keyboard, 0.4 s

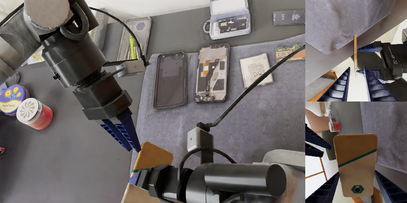R -247 604 131, -80 53 29, 49 85 -19, 78. L -261 556 198, 28 75 -60, 80 -53 -29, 33. Camera 722, -33 84 43, 93 37 0

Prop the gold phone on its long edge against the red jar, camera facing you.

R> x41 L> d9 f29 s23 x6
